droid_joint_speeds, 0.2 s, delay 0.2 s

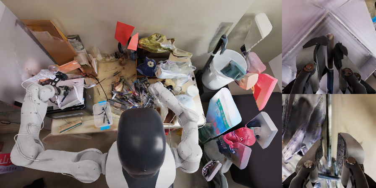R joints -31 -67 27 -69 -37 10 62, 551 -102 30, 36 21 -91, 49 -87 0, 20. L joints -46 -14 40 -80 -9 -27 -62, 479 481 298, 39 -20 -90, -46 -89 0, 8. Camera 55 -13 1265, 35 -2 -94, -7 -100 -1

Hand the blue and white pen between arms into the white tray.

[-0.02, -0.03, -0.01, 0.07, -0.01, -0.02, -0.05, 0.83, 0.07, -0.01, 0.03, 0.00, 0.04, 0.01, 0.11, 1.00]
